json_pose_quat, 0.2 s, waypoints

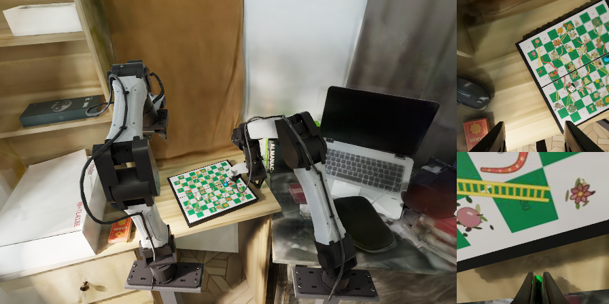R 357 -34 28, 1 -15 -99, 98 18 -2, 7. L 272 279 293, 42 1 -91, 4 -100 1, 43. Camera -407 3 714, 82 7 -57, 7 -100 -3
{"right": {"position": [0.357, -0.034, 0.028], "rotation": [0.050, 0.638, 0.767, -0.053], "gripper": 0.007}, "left": {"position": [0.272, 0.279, 0.293], "rotation": [0.000, 0.977, 0.023, 0.214], "gripper": 0.043}}

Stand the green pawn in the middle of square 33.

{"right": {"position": [0.366, -0.016, 0.078], "rotation": [0.030, 0.673, 0.737, 0.054], "gripper": 0.003}, "left": {"rotation": [0.000, 0.977, 0.023, 0.213], "gripper": 0.044}}
